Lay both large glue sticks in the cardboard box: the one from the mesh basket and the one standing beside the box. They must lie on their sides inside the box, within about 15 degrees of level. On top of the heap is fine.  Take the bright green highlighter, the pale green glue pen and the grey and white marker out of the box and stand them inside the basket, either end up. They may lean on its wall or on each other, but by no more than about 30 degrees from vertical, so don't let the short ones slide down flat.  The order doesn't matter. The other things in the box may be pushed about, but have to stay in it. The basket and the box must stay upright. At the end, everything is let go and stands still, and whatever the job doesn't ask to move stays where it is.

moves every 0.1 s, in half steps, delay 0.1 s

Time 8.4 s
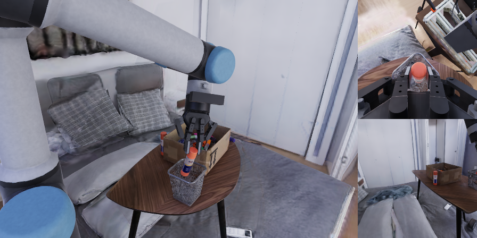C525 R508590386489591461404480481025

R517454524518488516490
R515456523518488516490
R513466519515490510490
R511476513510494507490
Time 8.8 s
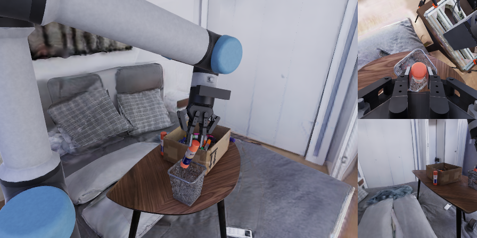C525 R509585388485593467407475474025

R507486507505496503490
R507492505
R505494503
R503496502
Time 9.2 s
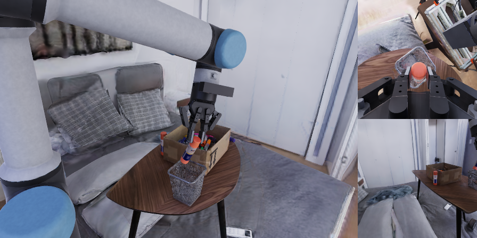C525 R510583389483593469408474471025

R503498502
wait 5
R502500511505498503490
R505500523508496506490
R509500536511492508490
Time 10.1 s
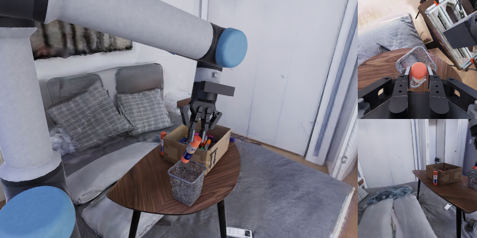C525 R510583390483594469408474471025

R511498540512492511490
R511500543513490512490
R512500545513490512490
R511500547513488512490
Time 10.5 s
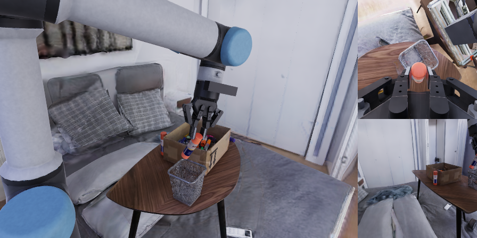C525 R512583395480594474410472467025

R512502548514488515490
R510502544512490514490
R509502543512490514490
R507504545513490512490
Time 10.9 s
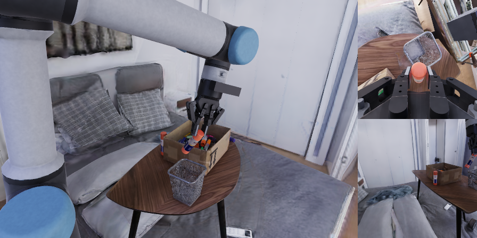C525 R513583400476595478413469461025

R509504546513488512490
R509506549515488513490
R509506549515488513490
R508508550514488515490
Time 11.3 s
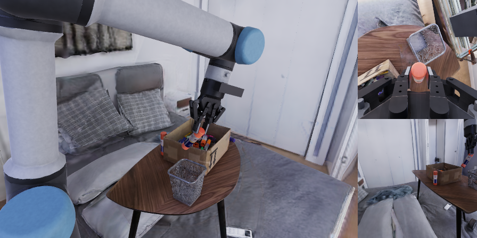C525 R515583405472594482417467456025

R508508550516488516490
R507510549516488516490
R507510549516486516490
R507512549516486516490
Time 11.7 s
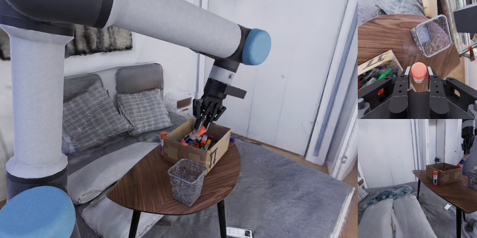C525 R516584411467593487421465450025

R505510538512490511490
R505510538512490511490
R505512538513490512490
R504514542515488513490
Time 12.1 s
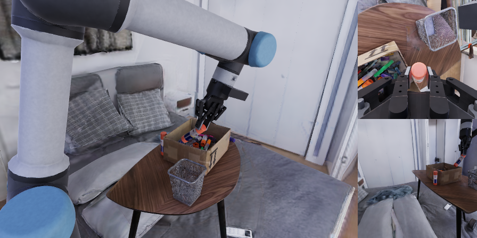C525 R517586416463592491425464444025

R503516544516486516490
R503516544516486516490
R503520544517486517490
R501522543517486517490
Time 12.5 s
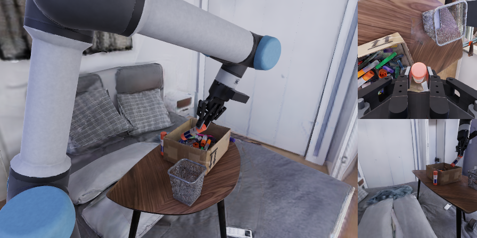C525 R518587421458590494430463438025

R501524543519486518490
R501524543519484518490
R500522537516486516490
R500524534517486517490
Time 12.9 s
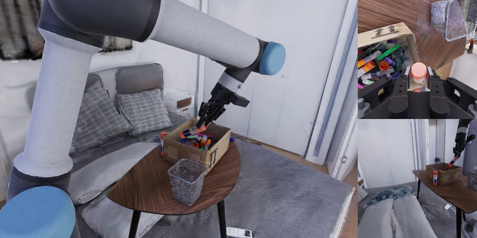C525 R518590426451587498437463432025

R498528533519486518490
R496532534520484520490
R496534534520484520490
R496526527517488514490
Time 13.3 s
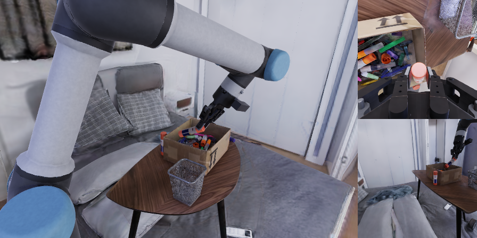C525 R518593430445584502444465425025

R494528523516488516490
R492530519517486517490
R489536519520484520490
R489536519520484520490
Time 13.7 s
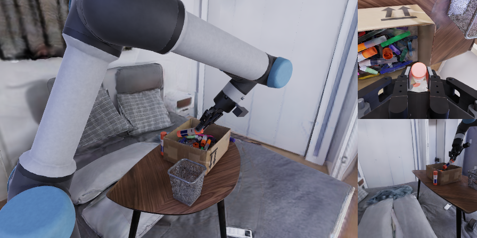C525 R518597433439579504450467420025

R487540515522484521490
R483540513522484521490
R481542509522484521490
R483540507520484520490
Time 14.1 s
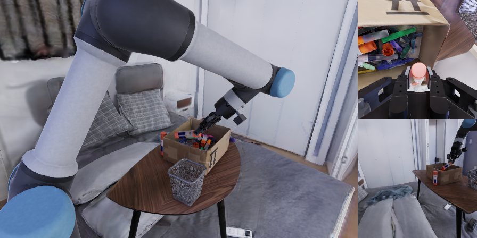C525 R516601435433574507459470414025

R484542506516488516490
R485544504510492510490
R486546502505496506490
R484548501
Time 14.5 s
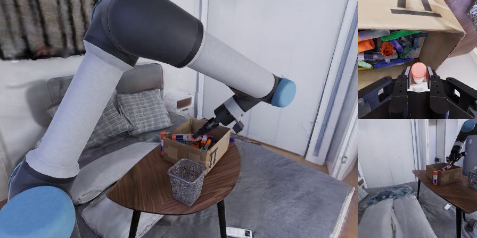C525 R514606436428568508465474410025

R484546501
R483546500
R482546502
R480548500
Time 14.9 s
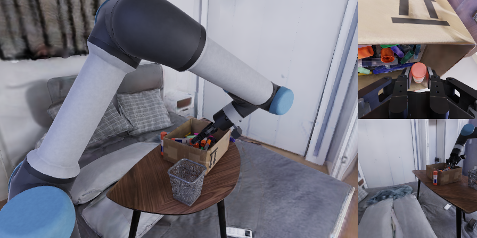C525 R513611436427568509465475410025

R482540502
R484532501
R487526501
R489518502
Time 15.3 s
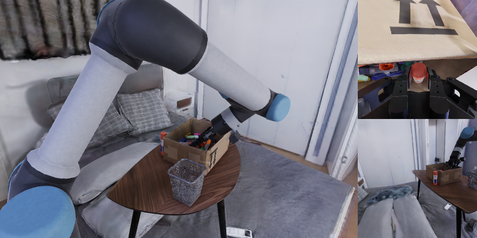C525 R512616436427568509465475410025

R490512500
R490508500
R492506501
R492504501499498502514
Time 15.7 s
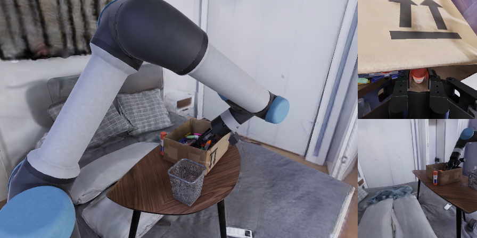C525 R512617436427568509465475410025

R492504501499498502509
R493504500500498500509
R496502499500500500509
R498502499500500500509
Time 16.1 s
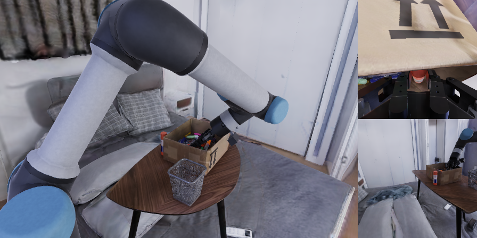C525 R511618436427568508466474410030

R498500499
hold
hold
hold
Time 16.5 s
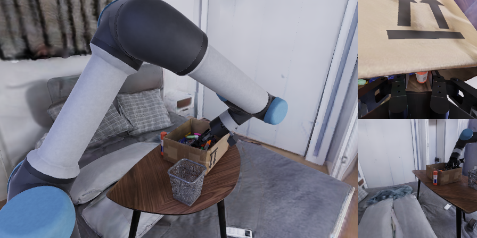C525 R511618436427567508466474410034

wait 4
R506486499
R510476500
R514466498
R518458498
R521454498
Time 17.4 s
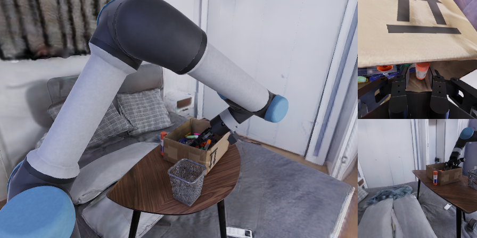C525 R511616436427567508466474410034

R521454498
R517456497
R514458498
R510460497500500500490
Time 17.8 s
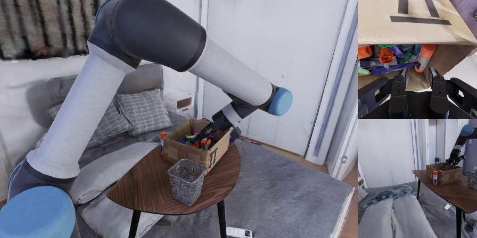C525 R513611436427567508466474410034

R508460499500500500490
R507468497500500500490
R506478499
R506486499501500498495
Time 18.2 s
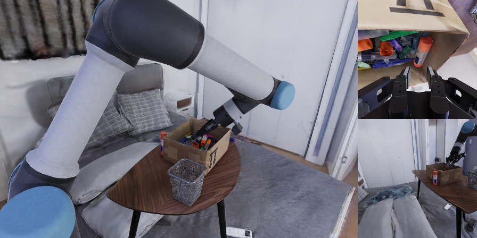C525 R513606436426567508466474410026

R506492499
R506496499
R504496498
R504498498
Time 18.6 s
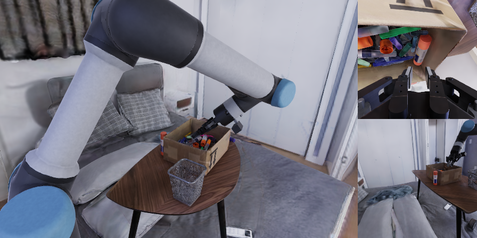C525 R513605436427567508466474410023

hold
hold
hold
hold
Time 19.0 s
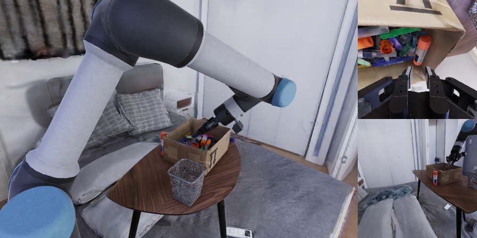C525 R514605436427568509466475409023

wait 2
R501504508502496497500
R502516531508488486500
R505528562514476470500
R505540602524462453500
R504546636530450441500
R500544662536444432500
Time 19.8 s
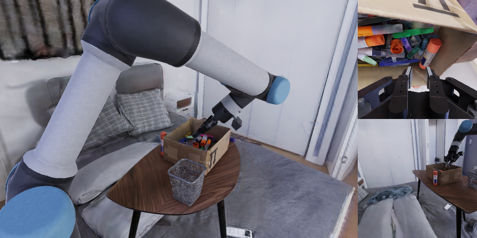C525 R515607442434575507471483406023

R494536673537444431500
R490524665535450437500
R488516634529460449500
R488510592519474467500
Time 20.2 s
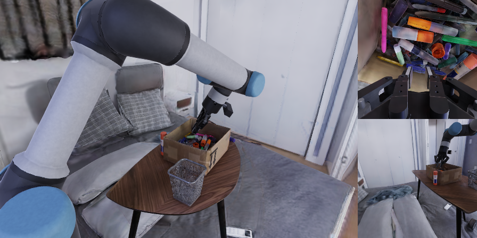C525 R515611461456590507491503400023

R489508556511484481500
R491508530504492491500
R494508515502496497500
R494508508
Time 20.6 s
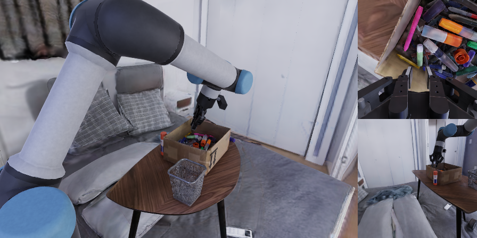C525 R515611469466593510500510401023

R494508505
R495508504
R496506502
R497504500
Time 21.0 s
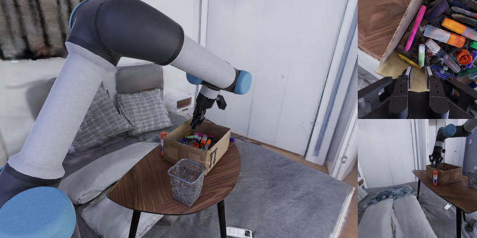C525 R514612470466594510501511401023

hold
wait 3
R501510498
R500522497498500499500
R500534497
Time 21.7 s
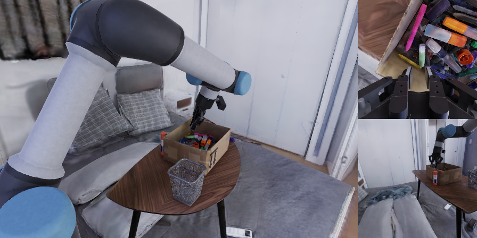C525 R514613471466593510501511401023

R500544497500498497500
R500540497
R498542496
R498544496
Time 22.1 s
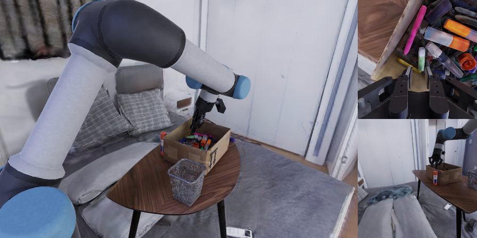C525 R514617471467594510501511401023

R498546496
R498540496
R498534496
R498524496
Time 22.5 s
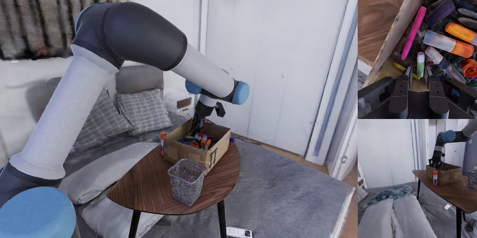C525 R514621470467594510502511401023

R500516497
R500510497
R500508497
R500506497
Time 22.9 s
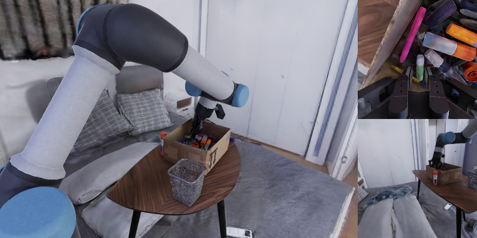C525 R514623470467594510502511401023

R500504497
R500504497
R500502497
R498502499500500500477
R498502499500500500477
R498500499500500500477
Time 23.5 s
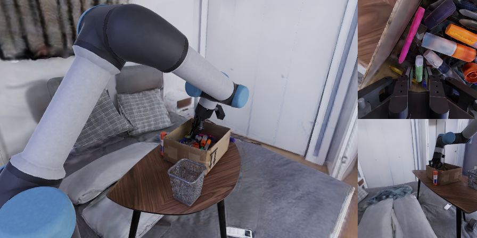C525 R514624470467594509502511401023

hold
R500498500500500500486
R500498500500500500489
R500498500500500500489
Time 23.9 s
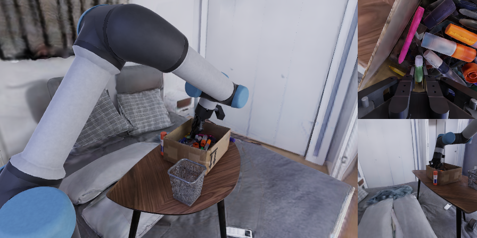C525 R514624470467594509502510401011

R500498500500500500489
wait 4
R500486500498502499490
R500474500498502496490
R500464500497504493490
R500454500497504490490
R502460501499504492490
R500458497497504490490
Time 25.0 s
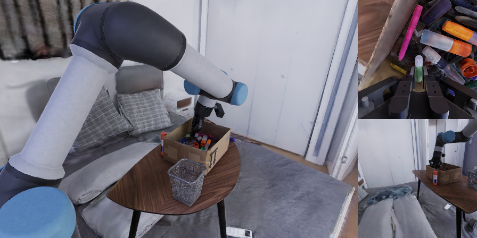C525 R514621470469595508501509400011

R497456493497506488490
R497454490495506487490
R495450487494506484490
R495458489495506487490
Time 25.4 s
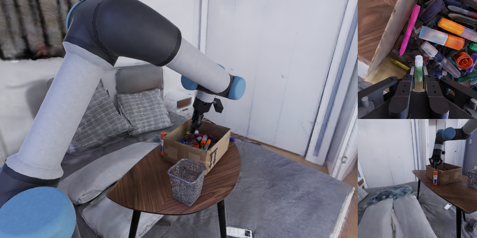C525 R513617469473596507499507400011

R493460485494506484490
R491462481496508482490
R489460477492508480490
R489460475494510478490
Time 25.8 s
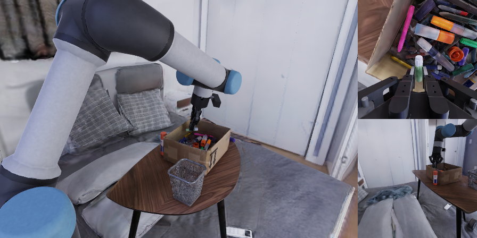C525 R512612467479598505497504400011

R489462477492510480490
R493472483496508485490
R495480489498504489490
R498486496500502493490
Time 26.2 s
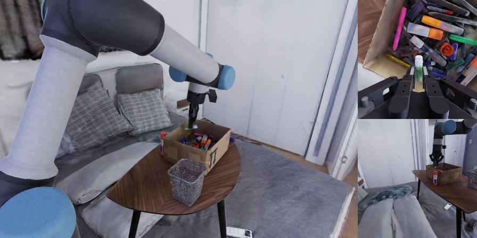C525 R511608464487599502494501400011

R498490499
R500492500
R502494501
R502494501
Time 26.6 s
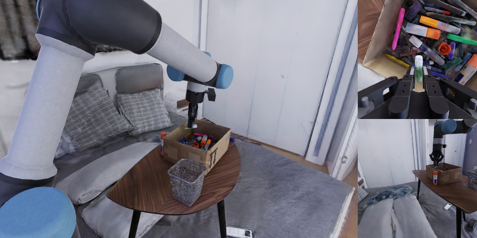C525 R511607463489599502493501400011

hold
hold
hold
hold
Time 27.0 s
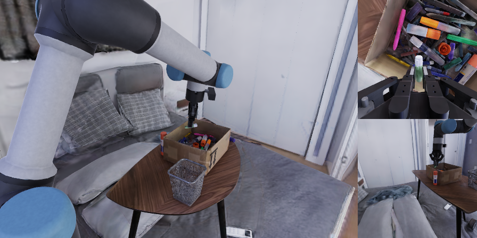C525 R511607463490599503493502400011

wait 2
R494498491498502496490
R488492482496504492490
R483488473494506488490
R481484469493508485490
R478482465493508483490
R480482463491508481490
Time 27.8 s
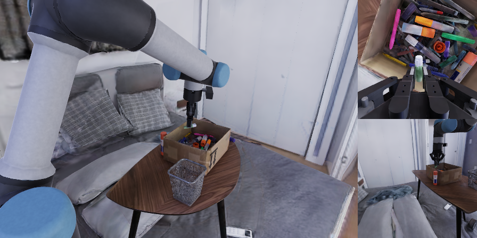C525 R509605461494600501491500400011

R478482462491508481490
R477482459491508481490
R481484464493508483490
R480484463493508483490
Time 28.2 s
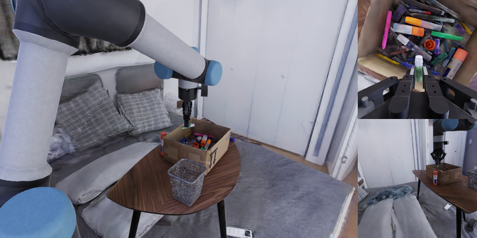C525 R507603456501600497488497401011

R480484463493508483490
R478484462492508480490
R476484461492508480490
R478486462492508480490
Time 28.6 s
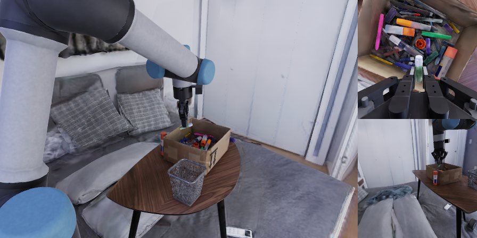C525 R504601452509599494484496401011

R476486461492508480490
R477488459491510479490
R477488459491510479490
R476488458491510479490
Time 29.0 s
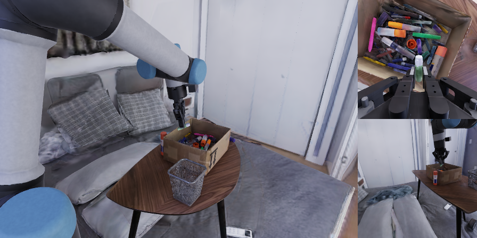C525 R502600447517598490480494402011

R477488459491510479490
R476490458491510479490
R476492458490510476490
R476494458490510476490
